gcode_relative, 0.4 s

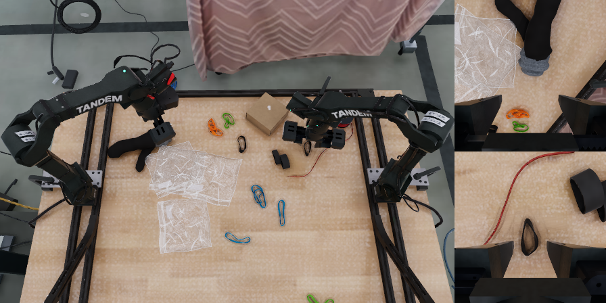R 164 -243 28, -1 0 -100, 19 98 0, 44. L 195 224 143, 11 -12 -99, 89 45 4, 79. Camera -276 23 1043, 38 0 -92, -1 -100 0

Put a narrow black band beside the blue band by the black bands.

T1 G91 G1 X-0.3 Y-0.1 Z-11.0 A0.0 B-0.1 C-0.2 S0.0
T2 G91 G1 X0.0 Y0.0 Z0.0 A0.0 B0.0 C0.0 S79.8
